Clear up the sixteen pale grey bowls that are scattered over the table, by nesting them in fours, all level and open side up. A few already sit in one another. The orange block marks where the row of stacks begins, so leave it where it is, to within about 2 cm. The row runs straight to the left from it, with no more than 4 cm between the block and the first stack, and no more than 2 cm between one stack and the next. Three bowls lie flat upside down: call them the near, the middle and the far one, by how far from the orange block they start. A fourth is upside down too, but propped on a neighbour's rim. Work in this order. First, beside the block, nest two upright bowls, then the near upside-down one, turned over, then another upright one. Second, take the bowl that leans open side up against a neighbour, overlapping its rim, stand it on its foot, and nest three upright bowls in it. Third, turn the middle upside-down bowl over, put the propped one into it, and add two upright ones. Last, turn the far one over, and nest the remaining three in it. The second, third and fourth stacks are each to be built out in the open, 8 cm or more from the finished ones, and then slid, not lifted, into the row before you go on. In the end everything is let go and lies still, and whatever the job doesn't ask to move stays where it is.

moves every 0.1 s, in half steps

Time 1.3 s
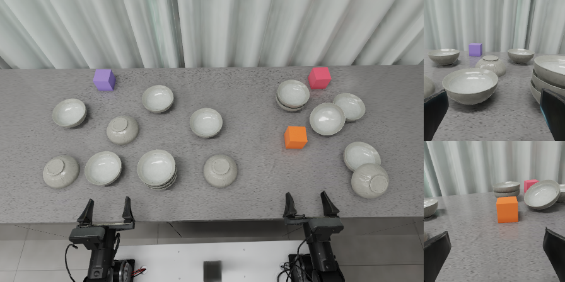C564 R571693300497508600600508502099 L430692302496505600600496504100

R499478507491502512460 L499494503490498487460
R499458514483502523460 L497488506479496475460
R498416540469508547460 L497472515462490453460
R497382564463512565468 L498446524454484434467
R495376592457520575481 L499442535447476426480
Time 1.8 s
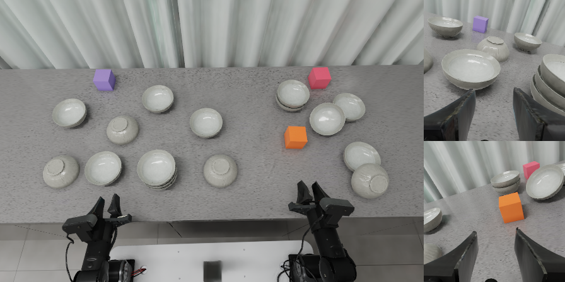C564 R570681307497528596594533494035 L429692304494531595595473515037

R496388610455526576494 L501448543443470424493
R501414624456532573500 L523460545446476432500
R507432631458538567500 L543468544450482439500
R512456636462540558500 L582478539453498453500
R516470634462542556500 L607484531454512464500
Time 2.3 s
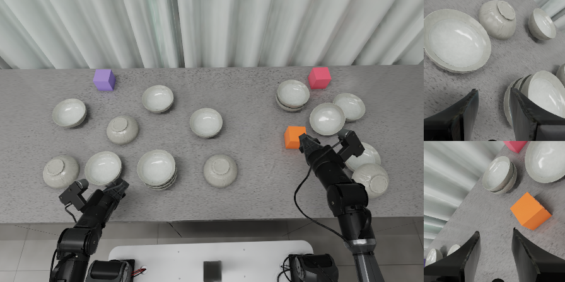C564 R569668335497559581561565455032 L437689313505567574574447542033

R522486628467544551500 L599490520466514476500
R525498621469544547500 L576492512476512486500
R524512613473546545500 L542490506488506491500
R525520605473546543500 L520484503495502496500
R523526590478544538500 L506480499
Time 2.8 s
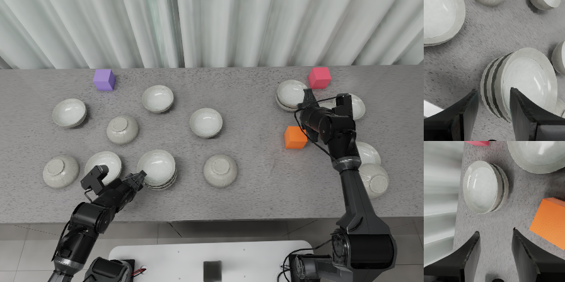C564 R572675362498576565524563426032 L449691315515577562572448546033

R524526579479540532500 L503478498
R520510551488530523500 L503480498
R514492529494520515500 L503480498
R509464504503510505500 L502484499
R507446492507506501500 L502490499
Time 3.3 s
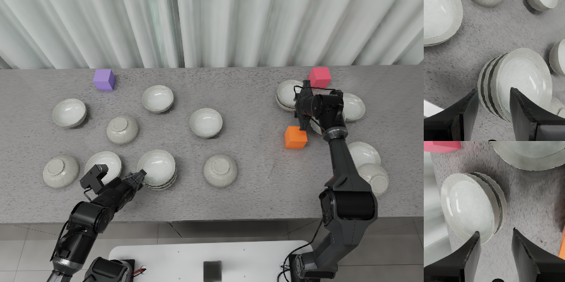C564 R575690377498585552498552415032 L449689315516577562572448546033

R506436483509502500500 L502494499
R505434481509502500500
R505436481508500498500
R505436481508500498500
R506442483508500498500
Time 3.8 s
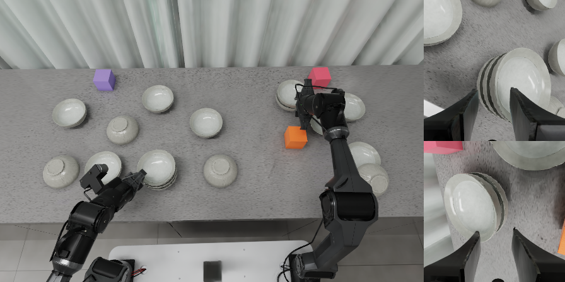C564 R575686376498585553497553415032 L450689315516577562572448546033

R505454488508500498500
R503474494
R503492496
hold
hold
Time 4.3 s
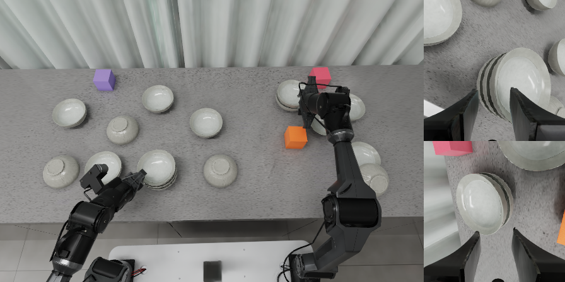C564 R576681375498583556497556417032 L450689315516577562572448546033

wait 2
R502522508
R503540517497500499500
R505562529495500498500
R505580538493500499500
R504578539493500499500
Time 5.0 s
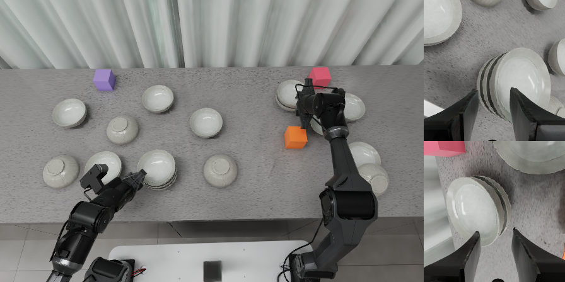C564 R576690378498585553498553415032 L450689315516577562572448546033

R504564535
R502538524
R500516516
R499504510
R499500507
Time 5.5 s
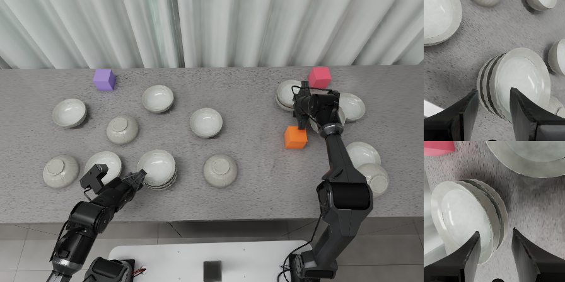C564 R577696381499586551497551414032 L450689315516577562572448546033

R499502507
R499502507
R499502507
R500500504
hold
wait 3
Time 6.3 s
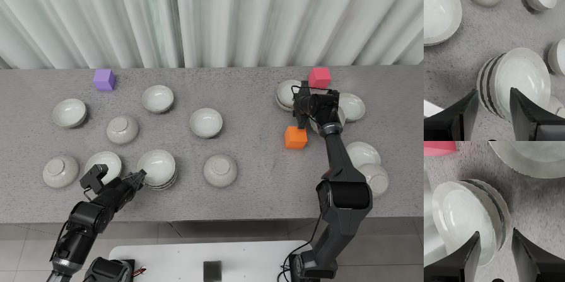C564 R577697382499585552498552415032 L450689315516577562572448546033

R500500500498500501467
R500500500498500501467
R499502498498500501484
R498504497498502501493
R498502497498502501493
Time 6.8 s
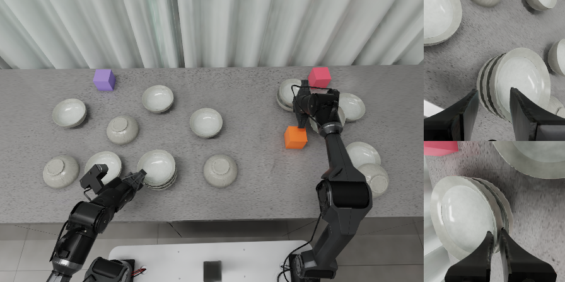C564 R577696382499585552498552415007 L450689315516577562572448546033

R498502497498502501493
R498474497
R498448497503500501493
R477438476503496501493
R458436457504490500493
R429444418502482499493
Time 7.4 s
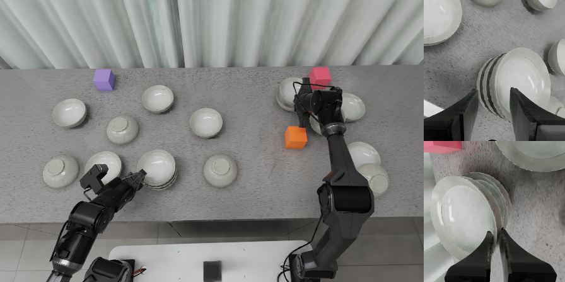C564 R575690379498586551498551414007 L450689315516577562572448546033

R407460387500476500493
R404490366500474500493
R413512361502474499493
R429540375504476500493
R443560387504478500493
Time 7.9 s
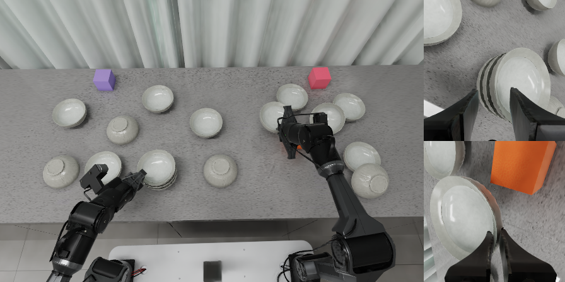C564 R556689348488587549514550415007 L450689315516577562572448546033

R464566428504484500493
R477564463504490500493
R488540491504494500493
R490520503
R493508508
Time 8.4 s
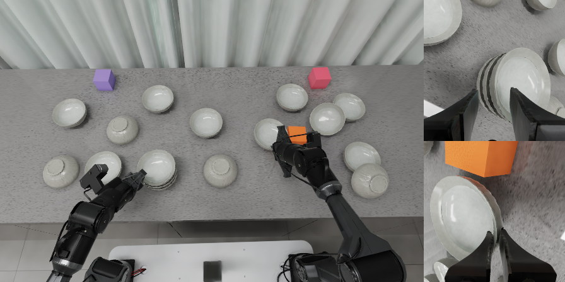C564 R554697340486586549518551416007 L450689315516577562572448546033

R493506508
R494508506
R494508506
R496508505
R497508504
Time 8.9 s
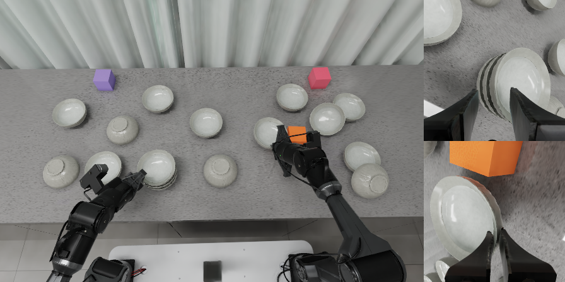C564 R553697341486585551519552417007 L450689315516577562572448546033

R497508502
R498508501
R498506501
hold
hold
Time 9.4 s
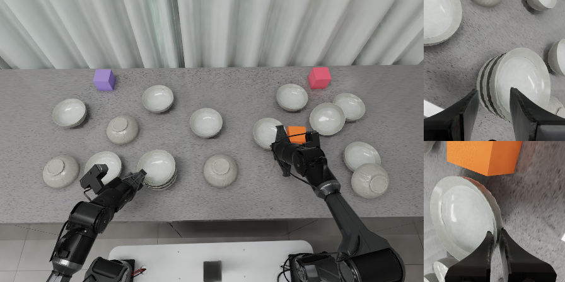C564 R553698341486586550519552417007 L450689315516577562572448546033

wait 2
R494510501499500489493 L501512511502500499500
R488522500499500478493 L504524523504500500500
R492526502499502482493 L505532529
R502524503500504488494 L503538530
R508516502501502493493 L503528521
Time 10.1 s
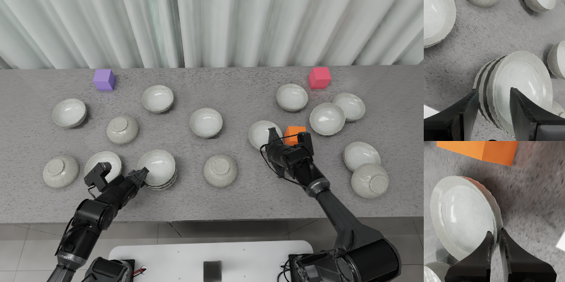C564 R550702341492587549523550416007 L451692319516575564571446545033

R510508501 L501518513
R511506499 L499512507
R510506497 L497510504
R510506497 L499510503
R510506497 L499510503
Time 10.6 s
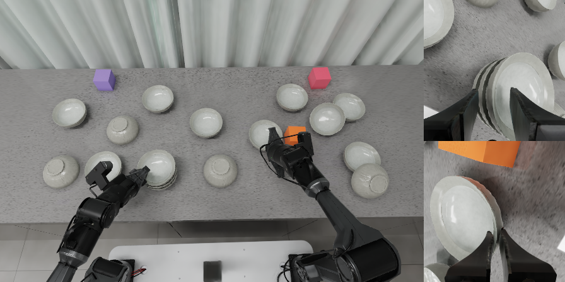C564 R550702341493586550523550417007 L451693319516575564571446545033

R507506496 L499510503
R505506497 L498506501
R504504495
R503504496
R503504496
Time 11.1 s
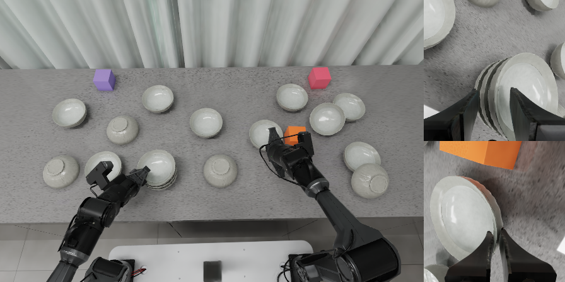C564 R551702341494586550524550417007 L450694320516575564572447545033

R503504496
R503504496
R503504496
R503504496
R503504496
R503504496
R501504497
R501504497
R501502497
R501502497
R501502497
R501502497
R501502497500500500526 L500500500502500499467
R501502497500500500526 L500500500502500499467
R500500500500500500517 L500500500502500499483
R496490509 L500498500500500500493
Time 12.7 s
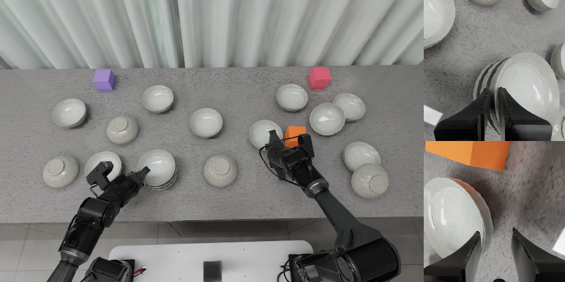C564 R552704340495588547524547415031 L451694320516575564572446545009

R495488512505498502500 L500498500500500500493
R497488511505498502500 L500498500500500500493
R496490509505498502500
R498466497505498502500 L501474502502500499493
R497442483506498503500 L502448503503500498493
R494396457512494509500 L517424522505504497493
R488364438519492517500 L536414539505508497493
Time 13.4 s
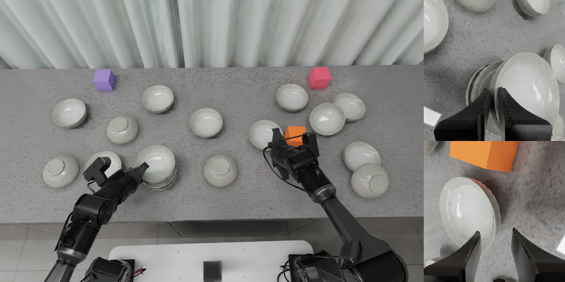C564 R552694337492585552524552418031 L452687322517574565572445543009

R484356422526486522500 L567410566503514498493
R480362412530482524500 L589412581503520498493
R480404424525482520500 L607418589504520500493
R481442437519482517500 L615424587506520499493
R485480465510488510500 L625436579505520497493
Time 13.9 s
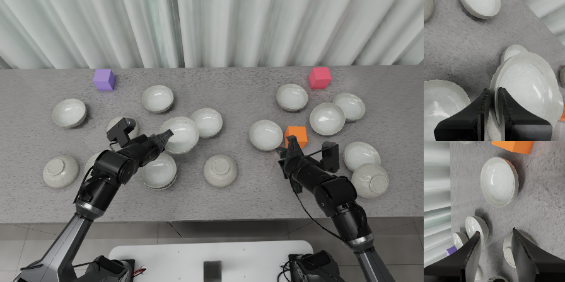C564 R550671322476572565524570432031 L472672340526573563577445532009

R487500485503492505500 L628442572507520496493
R490506499 L634452562507520496493
R490504503 L638456553509518495493
R490504503 L640462541510518494493
R490504503 L641466531510518494493
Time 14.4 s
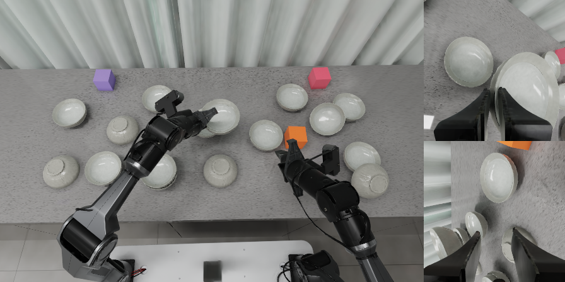C564 R549671320474571565524570433031 L499671354535573558581445521009

R492504502 L642472519511518491493
R493500504 L641476510511516491493
R496500505 L631480497511516491493
R497500504 L620480490511514491493
L586472486510510490493
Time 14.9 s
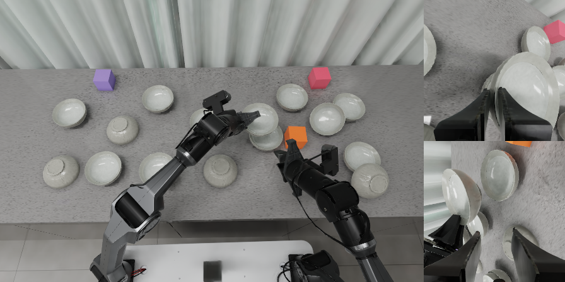C564 R549671320473571565524571433031 L533682358542574553583446509009

L557462484512506489493
L522442485512502489493
L506422490515500487493
L498408492516498484493
L498406492516498484493
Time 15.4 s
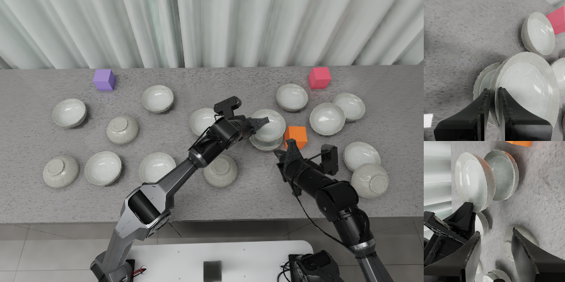C564 R549671321473571565524570433031 L538688357542575551584447508009

L497410490514500485493
L496410489514500488493
L495416491514500488493
L496432493510500490493
L495458496506500494493
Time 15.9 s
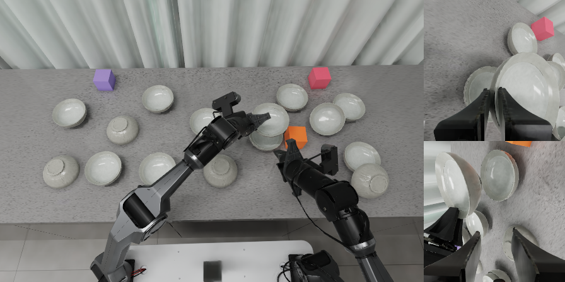C564 R549671321473571565524570433031 L538678356546570555581442505009

L499484498
hold
L500506500
L500506500
L500504500
L500504500
L500504500
hold
L500504500
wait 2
L501524502497500502493
L504546503494500506493
L507568505492500509493
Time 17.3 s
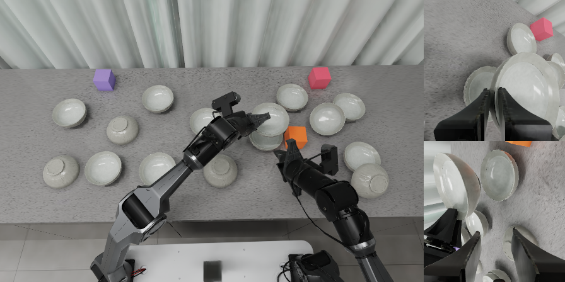C564 R549671321473571565524570433031 L538679356545570555582443506009

L511582508492500509493
L512588509492500509493
L512588509492500509493
L508572507494500506493
L505558504
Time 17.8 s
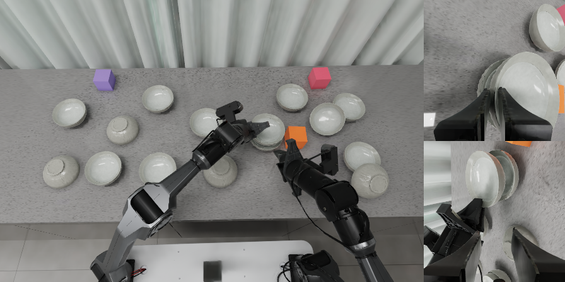C564 R549671321473571565524570433031 L539696357540576550585449509009

L504534503
L501516502
L501506502
L500504500
hold
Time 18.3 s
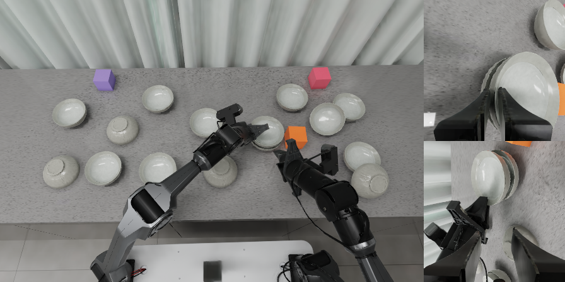C564 R549671321473571565524570433031 L540699357540577550585449509009

hold
hold
hold
hold
hold
hold
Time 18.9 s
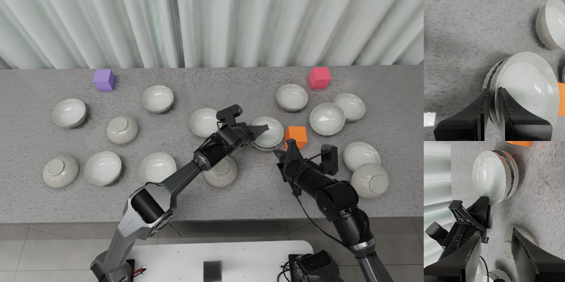C564 R549671321473571565524570433031 L540699357540577550585449509009

L500498500502500499540
L500496500502500499540
L498498501500500500540
L497506499499500503529
L497508499499500503515
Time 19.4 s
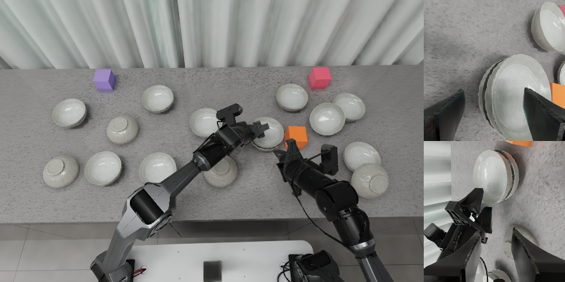C564 R549671321473571565524570433031 L540698357542575551585447508065

L497508499497500502505
L497508499
L497508499
L497506499
L491490489
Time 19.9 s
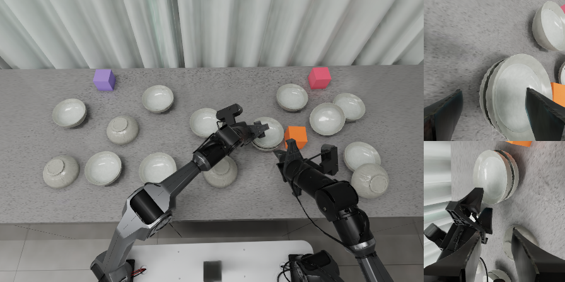C564 R549671321473571565524570433031 L540698357541576551585448509067

L482474480
L459470456505520520500
L441470439508540539500
L423486420510568559500
L414502408509586569500
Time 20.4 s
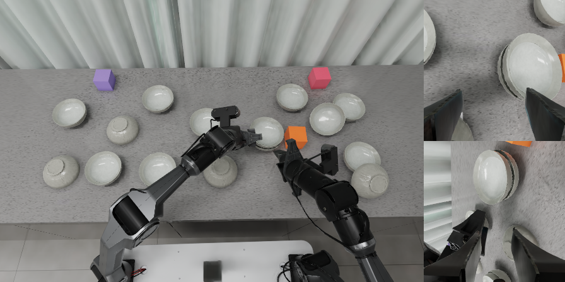C564 R549671321473571565524570433031 L531693348537581546592463491067

L412520405507596570500
L413532407502596565500
L434542427498576549500
L452546447495556535500
L472538470495530519500
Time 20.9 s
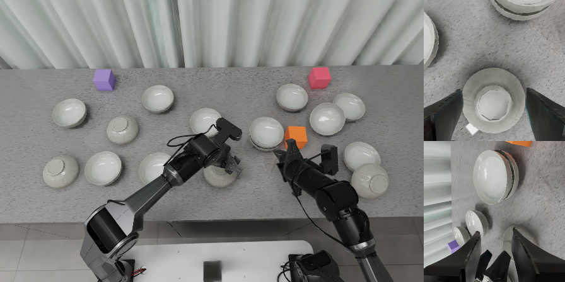C564 R549671321473571565524570433031 L516696329527591530576499435067

L483530482492514511500
L491524492492504507500
L493522495494500506500
L493522495494500506500
L493522495493500504500
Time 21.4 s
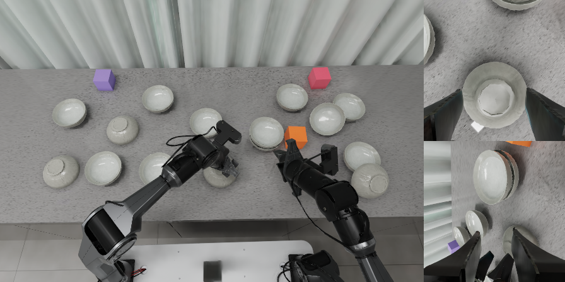C564 R549671321473571565524570433031 L515697328526592528573500432067

L494518494493500504500
L495514496495500503500
L498510497
L499510498
L499508498
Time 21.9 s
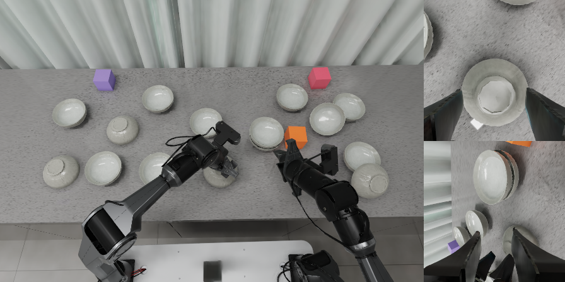C564 R549671321473571565524570433031 L514698327526593527573499432067

L500506500
L500504500
hold
hold
hold
L503518501496500505500
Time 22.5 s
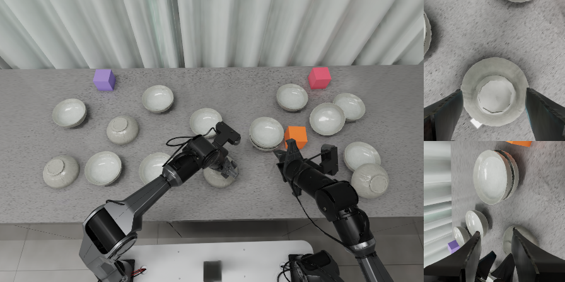C564 R549671321473571565524570433031 L514699327525593526573499432067

L504536500493500508500
L504542500493500508500
L503536501495498507500
L503518501
L502508499
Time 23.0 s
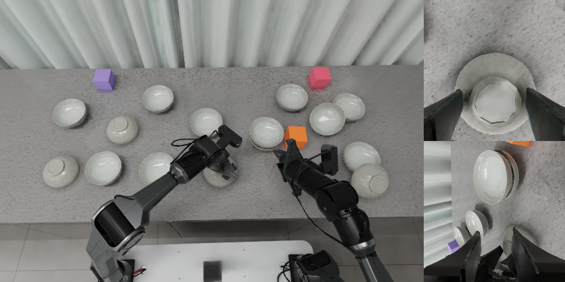C564 R549671321473571565524570433031 L514707327520596521573500432067

hold
hold
hold
L502498499500500500460
L502498499500500500460
L500502500500500500460
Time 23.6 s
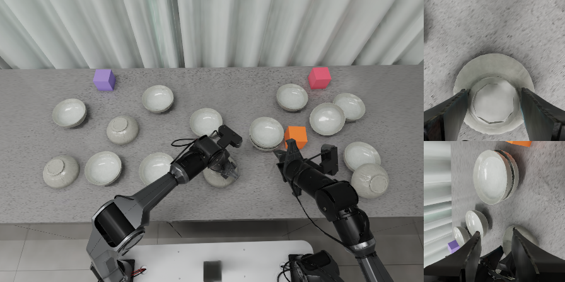C564 R549671321473571565524570433031 L514707327520595522574500432056

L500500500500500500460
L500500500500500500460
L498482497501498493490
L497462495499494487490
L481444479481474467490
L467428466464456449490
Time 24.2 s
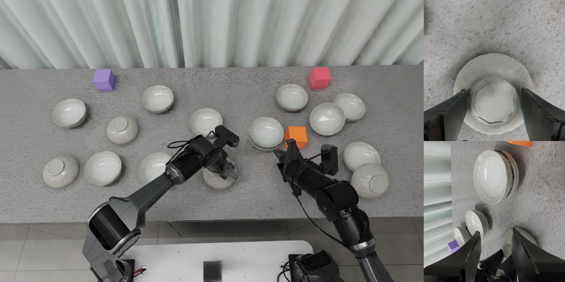C564 R549671321473571565524570433031 L513703325526595518578490438056

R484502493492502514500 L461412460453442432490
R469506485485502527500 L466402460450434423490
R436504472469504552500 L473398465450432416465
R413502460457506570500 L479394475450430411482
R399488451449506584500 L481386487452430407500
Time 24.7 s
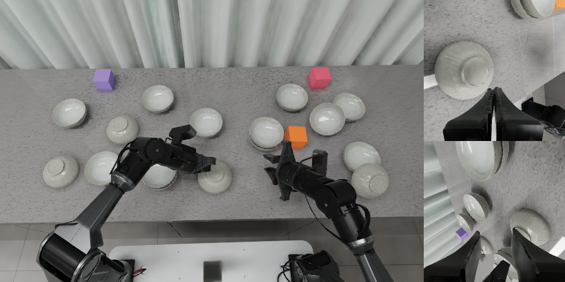C564 R539671317454570555503563422031 L504684318564576511577437490000

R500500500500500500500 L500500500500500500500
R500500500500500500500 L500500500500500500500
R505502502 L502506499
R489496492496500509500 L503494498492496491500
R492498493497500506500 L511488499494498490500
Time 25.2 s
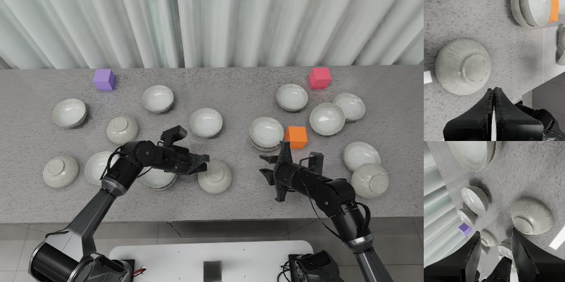C564 R537671317452569554500562421031 L502683318564575513576436494000

R495498496 L511488499494498490500
R495498496 L511488499494498490500
R494498494 L511476499496500493540
R495500496 L510466497498504497540
R498500497 L513490499512520516540
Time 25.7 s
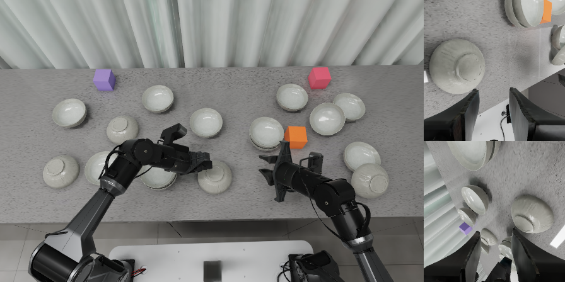C564 R537671317451569554499561421031 L503679318566574513575434494039

L518524504522534536535
L525558509535550554522
L530574513545560564508
L531572519549562562500
L532564524550560559500
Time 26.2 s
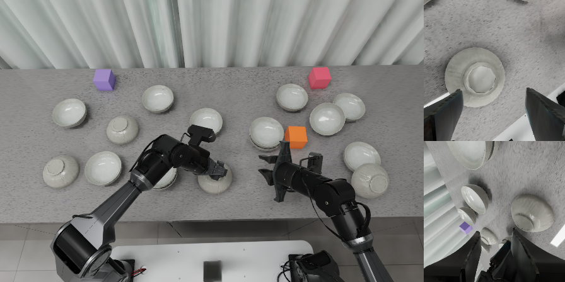C564 R537671317451569554498561421031 L508690318543589513584466457067

L525548525540548546500
L519534521531536535500
L508516518519520521500
L502504515513510511500
L498496513510506506500
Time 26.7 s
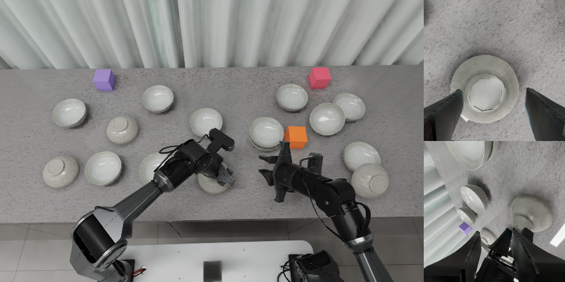C564 R537671316451569553498561420031 L511699319527594519576491435067

L497496511507504505500
L499496510506504503500
L499496510506504503500
L498496508506504503500
L498498505
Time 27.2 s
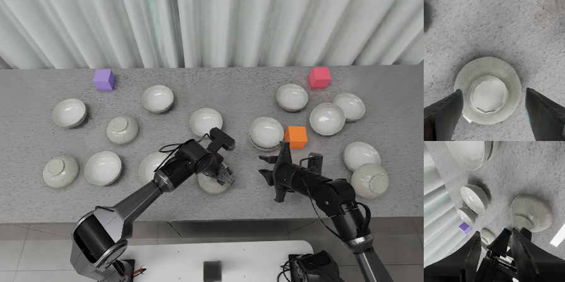C564 R537671316451569553498561420031 L511698320526594521575494434067

hold
hold
hold
L497518504500500504500
L494538506500500509500
L494548506501500511500
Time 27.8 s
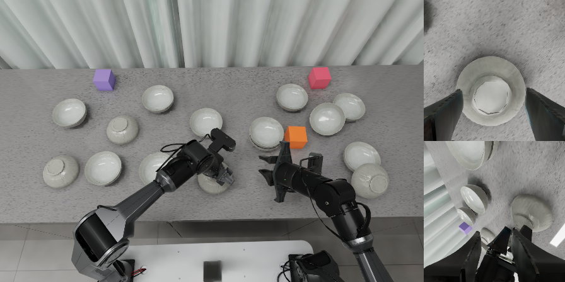C564 R537671316451569553498561420031 L510700321524595521574496433067

L496550505501500511500
L499534503
L499518503
L499508503
L498504501
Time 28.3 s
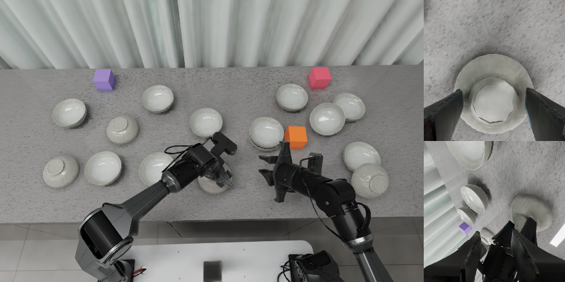C564 R537671316451569553499561421031 L510706321520596522573500432067

L498504501
L498504501
hold
hold
hold
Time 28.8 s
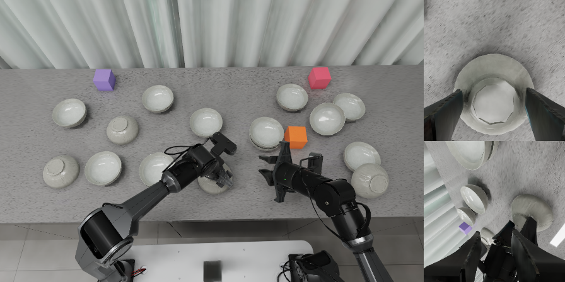C564 R537671316451569553499561421031 L510707321520596522574500433067

hold
L500500500500500500460
L500500500500500500460
L500500500500500500460
L499500498500500500460
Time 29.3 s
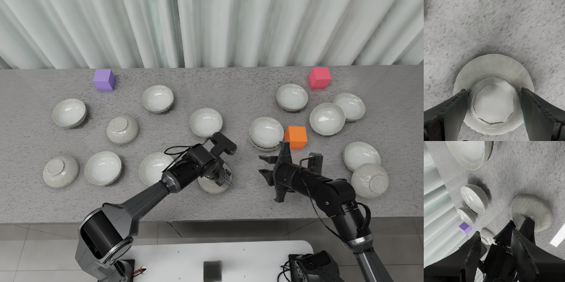C564 R537671316451569553499561421031 L510706321520596522574500433056

L499500498500500500460
L496482497497496495490
L494462494494492490490
L482448480477474472490
L472432467462456453490
L469418462451440433490
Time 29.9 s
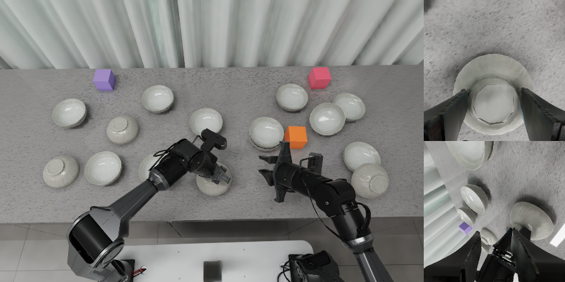C564 R537671316451569553499561421031 L507700319531594514582481447056

L475414459447432422490
R484496493492500511500 L486402467446430416490
R470492487486500524500 L497390479449428409490
R444478474472502548500 L495380496451430406490
R424468467459504566500 L490374506452430403490
